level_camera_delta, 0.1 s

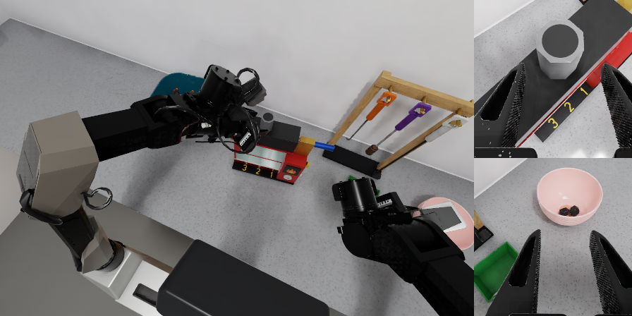R 374 468 77, 90 37 23, 24 1 -97, 39. L 53 454 305, 71 59 39, 48 0 -88, 56. Camera 727, 0 91 42, 100 0 0

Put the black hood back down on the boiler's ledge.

R500500500500500500501 L475477488500500499499
